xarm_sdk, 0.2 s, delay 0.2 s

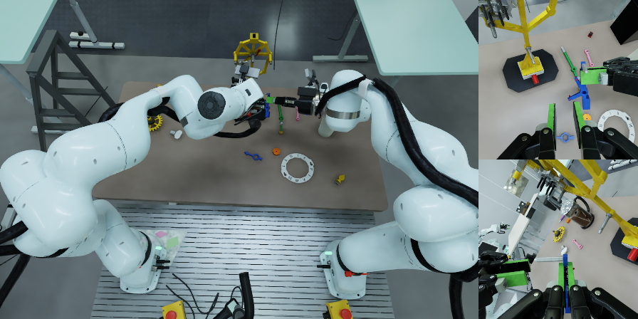R 512 -80 238, 32 91 -28, 52 -41 -74, 5. L 468 -14 269, 59 -33 -73, -29 -94 19, 25. Camera -143 27 1050, 44 0 -90, 3 -100 1
right.set_servo_cartesian([512.3, -80.3, 238.3, -110.5, -37.3, -6.6])
right.set_gripper_position(51)
left.set_servo_cartesian([467.8, -14.1, 269.0, 165.6, -40.8, -7.8])
left.set_gripper_position(242)

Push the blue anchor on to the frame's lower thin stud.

right.set_servo_cartesian([545.9, -53.3, 263.5, -103.1, -40.7, -10.3])
right.set_gripper_position(3)
left.set_servo_cartesian([478.5, -29.2, 256.5, 164.8, -40.5, -7.8])
left.set_gripper_position(248)
